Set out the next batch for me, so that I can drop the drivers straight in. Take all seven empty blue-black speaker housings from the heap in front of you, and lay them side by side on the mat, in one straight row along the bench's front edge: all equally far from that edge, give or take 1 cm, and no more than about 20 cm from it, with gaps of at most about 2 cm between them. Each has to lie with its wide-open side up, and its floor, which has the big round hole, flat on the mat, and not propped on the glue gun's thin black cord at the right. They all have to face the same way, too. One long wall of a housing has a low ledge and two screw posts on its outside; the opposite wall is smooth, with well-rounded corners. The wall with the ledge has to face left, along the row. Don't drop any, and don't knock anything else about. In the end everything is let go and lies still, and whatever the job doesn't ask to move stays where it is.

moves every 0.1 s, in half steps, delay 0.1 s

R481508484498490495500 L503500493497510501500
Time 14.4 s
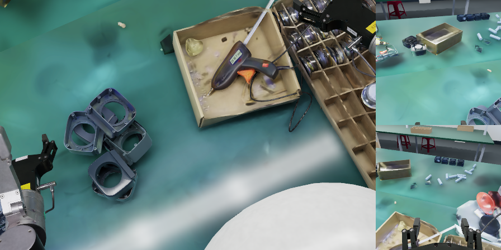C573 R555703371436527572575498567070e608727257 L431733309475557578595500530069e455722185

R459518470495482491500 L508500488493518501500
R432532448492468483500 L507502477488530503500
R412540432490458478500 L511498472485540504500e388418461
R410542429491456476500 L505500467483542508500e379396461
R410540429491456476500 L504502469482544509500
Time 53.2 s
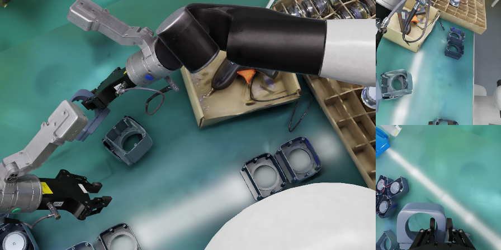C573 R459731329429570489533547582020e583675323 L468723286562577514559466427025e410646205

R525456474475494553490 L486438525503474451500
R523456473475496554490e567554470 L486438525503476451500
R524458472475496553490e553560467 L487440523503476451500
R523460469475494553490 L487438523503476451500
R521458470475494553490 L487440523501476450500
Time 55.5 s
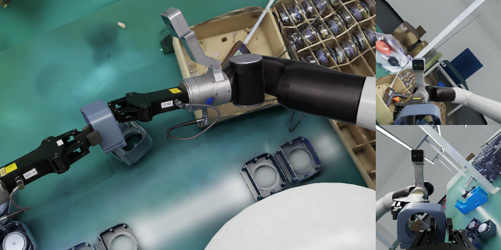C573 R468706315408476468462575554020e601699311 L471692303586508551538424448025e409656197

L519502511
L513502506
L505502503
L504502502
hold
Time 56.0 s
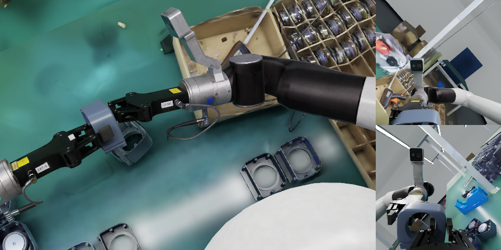C573 R468706315408476468462575554020e601699311 L474692305586508551538424448025e409656199

hold
L502500501498500499476
L502500501498500499476
L502502501498500499487
L503500499500500500494
L503498499500500500494
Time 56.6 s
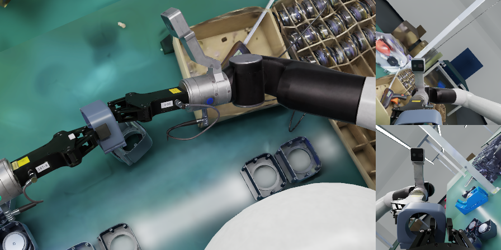C573 R468706315408476468461575554020e601699311 L474692305586508551538423448007e409656199

L503498499500500500494
hold
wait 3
R500500500500500500518
R500500500500500500518
R500500500500500500515
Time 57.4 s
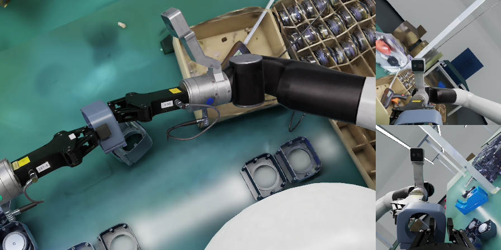C573 R468706315408476468461575554028e601699311 L474692305586508551538423448007e409656199

L495500502
L497500501
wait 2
R507502503
R514504507
R526508510
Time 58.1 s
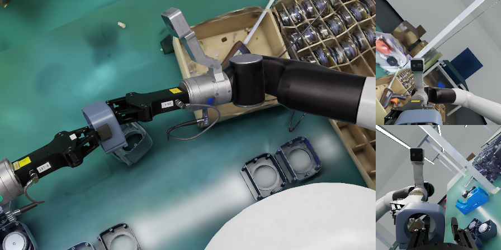C573 R469706315409476468461575554037e601699311 L474692305586508551538423448007e409656199

R533510513
R536512512 L504516491499506511494
R536512512 L511532481498512523494
R532510511 L522554468497520539494
R531510510 L531568457497526549494
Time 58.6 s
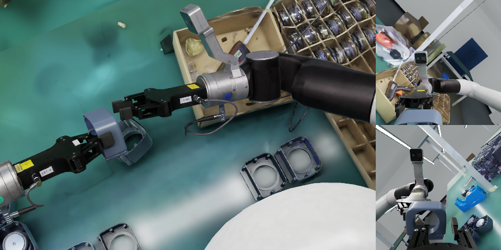C573 R476708318408476468461575554037e606697310 L476698302587520545544428446007e409655200

R523508507 L532570455496526551494
R517506506 L532568455498528552494
R510504502 L530570454498528552494
R505504503 L533570454498528552494e501494531
R504502502 L534570452495528553494e502496543
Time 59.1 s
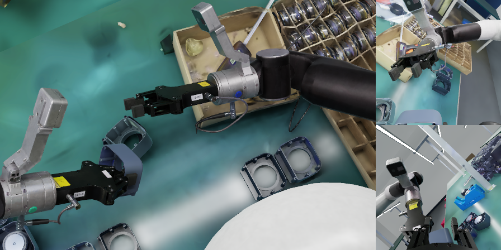C573 R480709319408476468461575554037e608696309 L482717290575562524560453436007e409651205

L535568453496530551494
L534570452496530551495
L534572452495530553495
L534572450495530553495
L535572448496530551495
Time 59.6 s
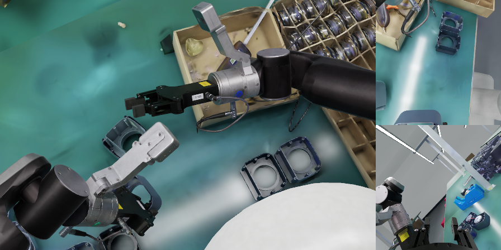C573 R480709319408476468461575554037e609696309 L489736279538592507560481422006e413648222

L534564452495528544495
L534558456495526540495e573496622
L526544468496520531495e575478604
L513534477497518525495
L506518492500510513495
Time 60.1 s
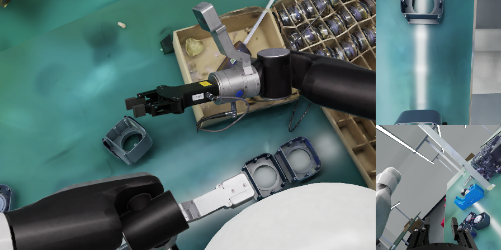C573 R481709319408476468461575554037e609696309 L495750269505600500548497412006e426648248

L504506497e516490514
Le505490504
hold
hold
hold
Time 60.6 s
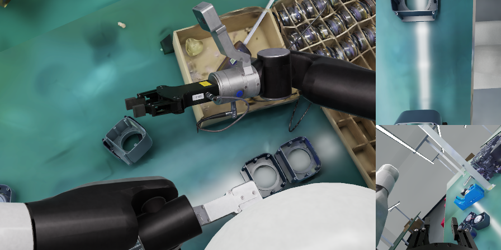C573 R481709319408476468461575554037e609696309 L496752268499600500544500410006e431647253

hold
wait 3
L500512500
L499522502504502500495
L497530501506504501495e519490516
L496532498e526486521
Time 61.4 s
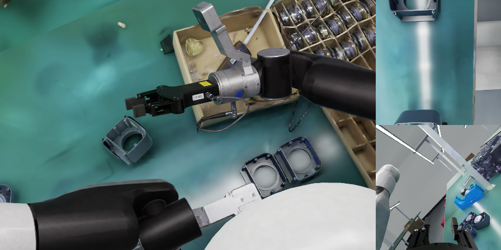C573 R481709319408476468461575554037e609696309 L496755268500600502544502410006e431648254

L493528501
L497528501
L501524498
L500518500
L499512502
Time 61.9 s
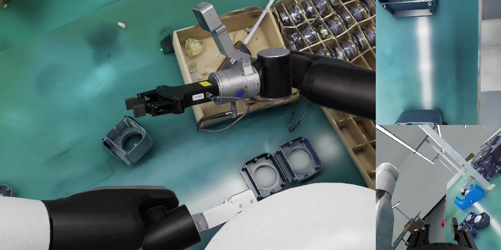C573 R481709319408476468461575554037e609696309 L496762268499600502543502410006e435648257

L500508500e508498506
L500504500e508496506
hold
hold
hold
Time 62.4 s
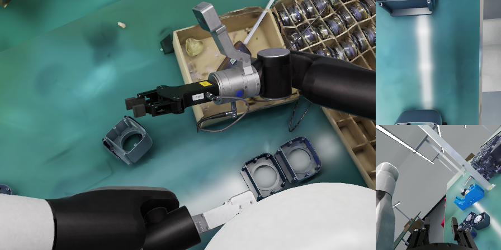C573 R481709319408476468461575554037e609696309 L496763268499600503543503410006e435649258

R513506501506498496500 L499500502502500501520
R525512503511496494500 L499500502502500501520
R542518509517494492500 L501482498500502500515
R555526510523490489500 L501466498
R561528515526490488500 L497438507501498498500
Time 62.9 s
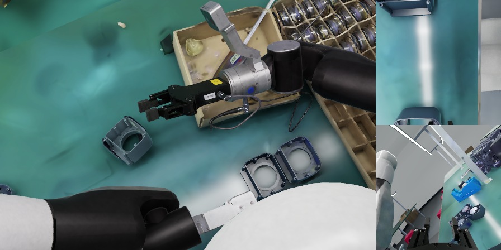C573 R487713319409484461462571559037e612693310 L496761268499600503542503409024e435647257

R560526517525490490500 L494418513499496497500
R561528515523490489500 L479432554494486484500
R561528515524492487500 L466456592489478471500e456474444
R561526515526492488500 L449472613487470467500e469488459
R559524515525490490500e523484493 L446478616487470467500
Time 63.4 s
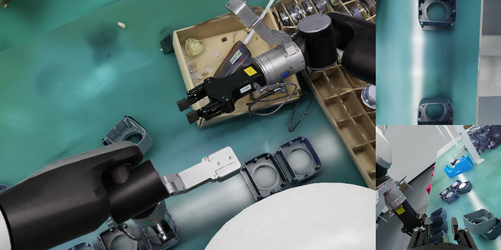C573 R504721321413504451463561570037e619686310 L492747279515599495550488415024e428638248

R553522514522492490500e519488493 L446484611485470466500
R547520513518494491500 L446486610482470467500
R535514510514494493500 L453490600485474471500
R524508509511496496500 L459494591488478474500e512554530
R513504506505498498500 L469498565491484482500e512552526
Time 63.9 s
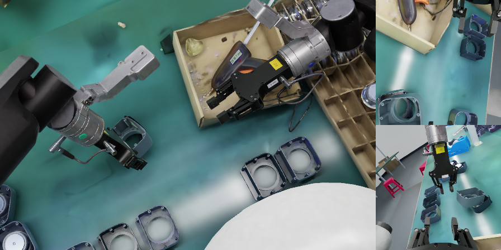C573 R515726324418519447462552577037e623682309 L481741304544589488561461431024e428642249

R503500504 L482500549493486486500
L493500525497494492500
L496504509
hold
hold
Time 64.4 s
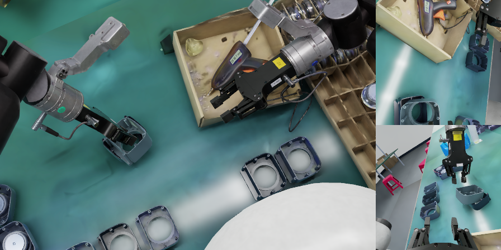C573 R517727324418521446462551577037e623682309 L476740315555583488562451439024e430650254

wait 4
L509512500499498502500
L516524499
L525528494499500502500
L527530495498500504500
L524524496
L518518495
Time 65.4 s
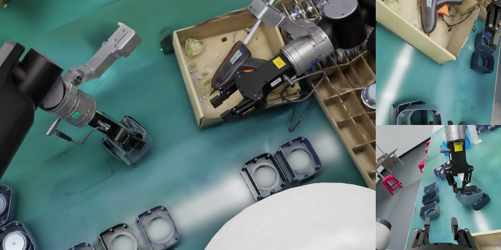C573 R517727324418521446462550578037e623682309 L480746314552584488564452440024e431652255

L511512496
L510510498
L509508500
L509506500
L506504501
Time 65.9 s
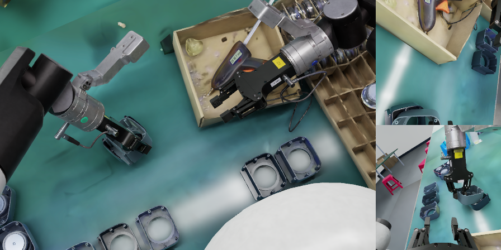C573 R517727324418521446462550578037e623682309 L482750313552584488564452440024e432655256

L506504501
L506502501
L504500502
hold
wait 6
L500500500500500500476
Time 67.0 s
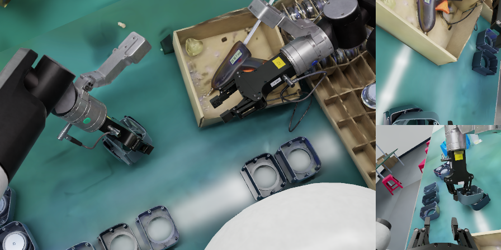C573 R517727324418521446462550578037e623682309 L483751313552584488564452440024e432655256

L500500500500500500476
L500500500500500500487
hold
hold
hold
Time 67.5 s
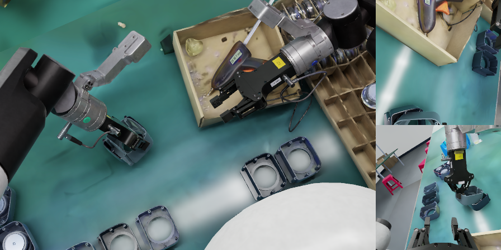C573 R517727324418521446462550578037e623682309 L483751314553584488564452440005e432655256

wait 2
L496482503
L495464506
L494432513
L494412513505502503500
L524446478517512510500
L556490436525520516500
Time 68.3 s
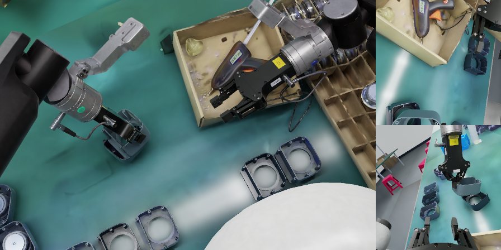C573 R517727324418521446462550578037e623682309 L483740314550586489564455437002e431649254

L575516409524522515499e460506457
L577524410524522515499e472522471
L581532408522522515499
L581532408523522517499
L572528417519522516499
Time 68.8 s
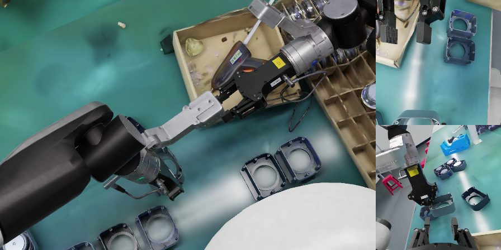C573 R517727324418521446462550578037e623682309 L501746292532595502556483419002e425650247

Re500488504 L567526423516520512499
Re500488504 L550520446513514510499
L538514456510512507499
L518506480505506503499e517496517
R503504499 L509500491e509488509
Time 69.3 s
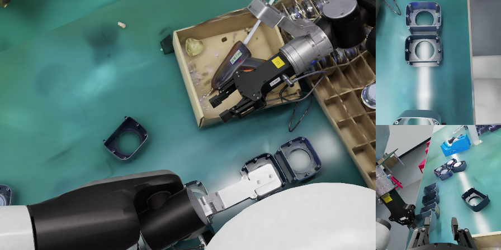C573 R516727324418521446462550578037e623681309 L513752278523597511546500411002e429656252

L498496508
L499498506
L499498506
L502498505
L500498504
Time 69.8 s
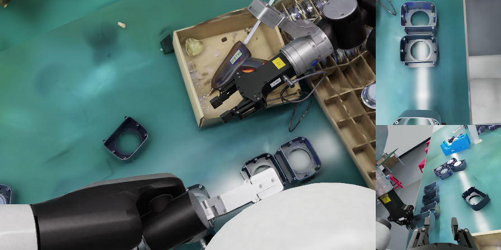C573 R517727324418521446462550577037e623681309 L514752277523597511545499411002e430655254

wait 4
L500508500502498505499
L500518500503494508499
L503528495499496506499
L501534494499496506499
L500532496e517508515
L502530492e513506510
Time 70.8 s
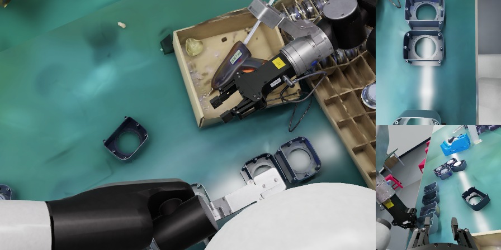C573 R517727324418521446462550577037e623681309 L513757278518597514549503413002e433658256

L497524496
L501520494
L503514495
L500512496
L500508496
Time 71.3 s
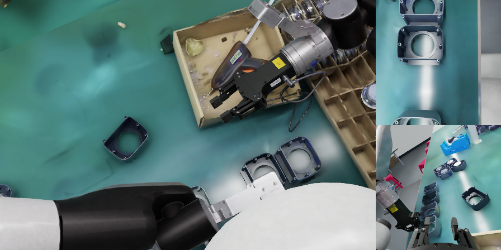C573 R517727324418521446462550577037e623681309 L514762278517598514549503413002e435659258

L501504494
L502502496
L502502496
L500502496
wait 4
L500500500500500500524
L500500500500500500524
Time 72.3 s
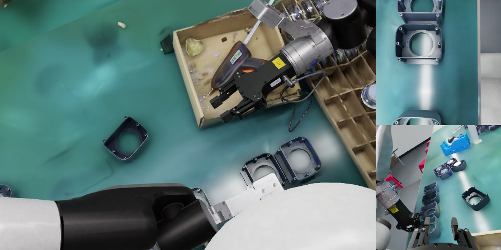C573 R517727324418521446462550577037e623681309 L514763277517598513548503413004e435660258

L500500500500500500518
hold
hold
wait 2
L496482498
L494464495
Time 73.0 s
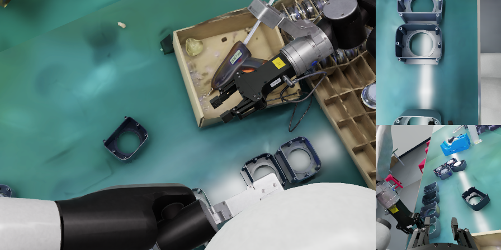C573 R517727324418521446462550577037e623681309 L514762277517598513548503413025e434659257

L480436504500506500500
L469418510500512500500
L443444542503532499500
L424478564504552497500
L402498573500560500500e499420478
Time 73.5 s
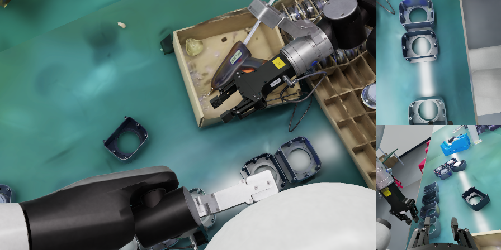C573 R517727324418521446462550577037e623681309 L509749278521597510537502407025e429649252

L389502581498568504500e510434489
L382504582497570505500e512464499
L390506579498566504500
L405506575499558502500
L413506572499556502500
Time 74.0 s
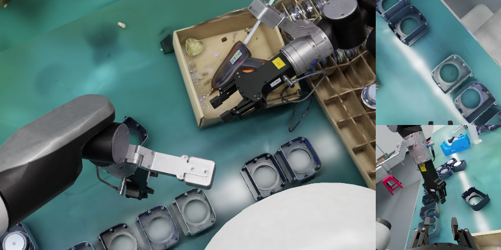C573 R517727324418521446462550577037e623681309 L487750295524597495480500402025e430638250

Re500488504 L424508564500550500500e506552520
Re500488504 L432508556500544500500e506558520
L454506542499532497500
L467504533500524500500
L485502517500512500500
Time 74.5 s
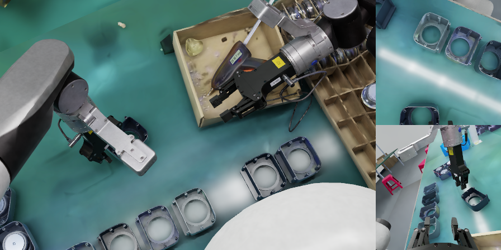C573 R516727324418521446462550578037e623679310 L467751311520597484437500422025e434647256

L495500506
hold
hold
hold
hold
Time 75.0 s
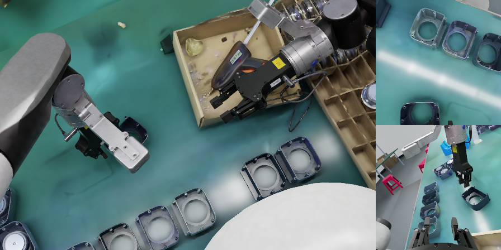C573 R517727324418521446462550577037e623679310 L466752312520597483435500424025e435649258

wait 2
L504514497
L506528496
L510538493
L508540493
L506534492
L504526495
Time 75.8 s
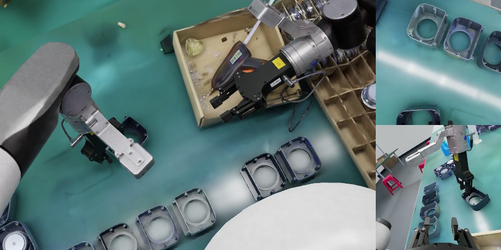C573 R517727324418521446462550577037e623679310 L468759311520597483435500424025e436652259

L504518497
L501514498e495518497
L501512498e495518496
L502512496
L501508498
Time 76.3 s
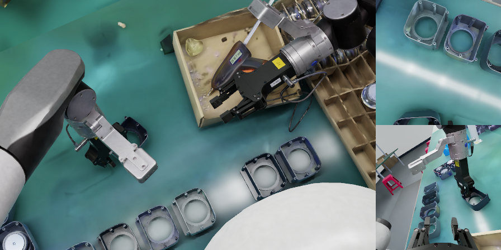C573 R517727324418521446462550577037e623679310 L469762310519597483435500424025e436656259

L500508500
L499506502
hold
hold
hold
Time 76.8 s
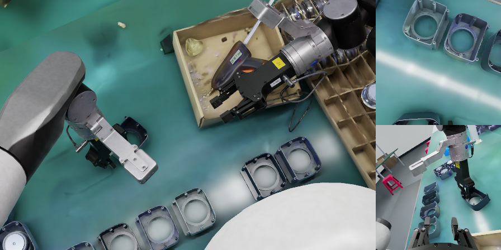C573 R517727324418521446462550577037e623679310 L469764310519597483435500424025e436657259

L500500500500498500476
L500500500500498500476
L500500500500500500487
L500500500500500500495
L500500500500500500495
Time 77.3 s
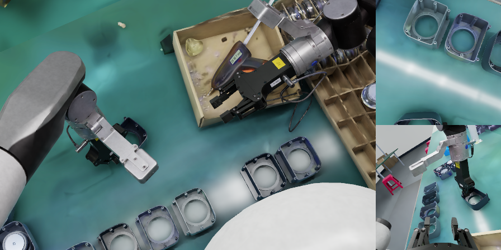C573 R517727324418521446462550577037e623679310 L469764310520597483435500424006e435656259

L500500500500500500495
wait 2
L500482500
L500464500
L503432499500496500495
L510410498500494500495
L549432485502472501495
L587462470502452501495
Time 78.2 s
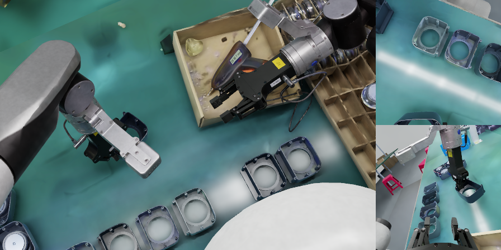C573 R517727324418521446462550577037e623679310 L472751309520597484441499419006e433649256

L608488453500448500495
L612500455500446500495
L616508450499444497495
L619510449499444497495
L620510446498446499495
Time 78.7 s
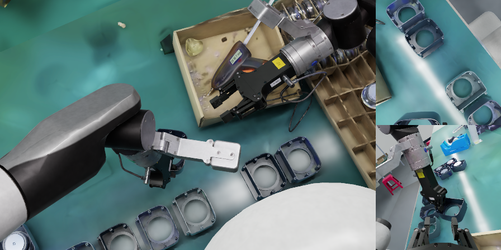C573 R517727324418521446462550577037e623679310 L496749300525597497486500401006e432646254

L623508445499446497495
L615508448497452496495
L605508450496458494495
Re500488504 L585506460498468495495
Re500488504 L565504471498472499496e543536522
